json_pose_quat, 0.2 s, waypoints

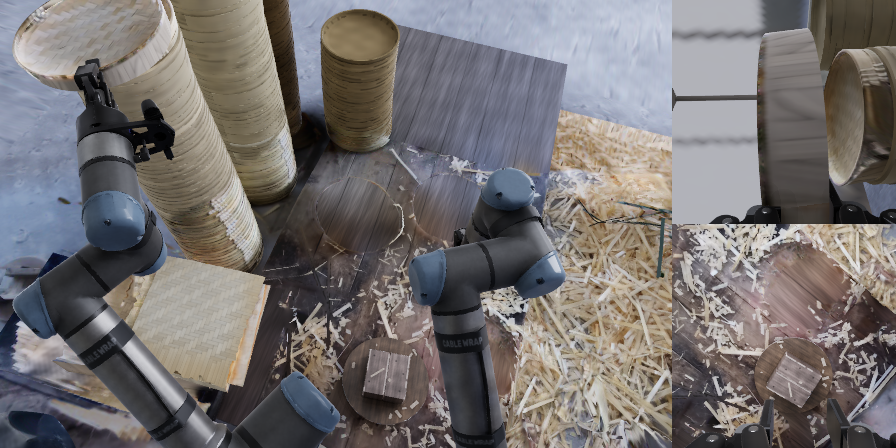R 497 -77 541, 0 -1 -100, -77 -64 1, 40. L 442 604 915, 79 62 0, 0 0 -100, 31. Camera -38 14 1502, 50 18 -85, 35 -94 0
{"right": {"position": [0.497, -0.077, 0.541], "rotation": [0.004, 0.907, -0.422, 0.001], "gripper": 0.040}, "left": {"position": [0.442, 0.604, 0.915], "rotation": [0.635, -0.636, 0.309, -0.310], "gripper": 0.031}}

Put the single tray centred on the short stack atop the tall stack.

{"left": {"position": [0.537, 0.673, 0.856], "rotation": [0.636, -0.635, 0.310, -0.309], "gripper": 0.000}}
